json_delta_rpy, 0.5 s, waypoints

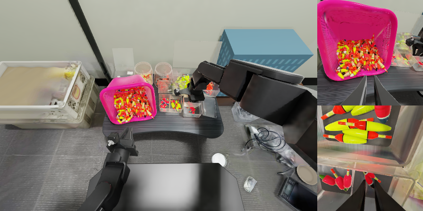R 607 -161 16, -5 0 -100, 100 7 -5, 14. L 411 136 123, 97 -14 -22, -11 -98 14, 12. Base. Camera 216 23 656, 50 -1 -87, -1 -100 0

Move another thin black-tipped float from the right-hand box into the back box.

{"right": {"position": {"x": 0.2, "y": 2.7, "z": 0.2}, "rotation": {"roll": 0.7, "pitch": 0.0, "yaw": -0.6}}, "left": {"position": {"x": 0.0, "y": -0.1, "z": 0.0}, "rotation": {"roll": -0.1, "pitch": 0.1, "yaw": 0.0}, "grip": 0.13}}
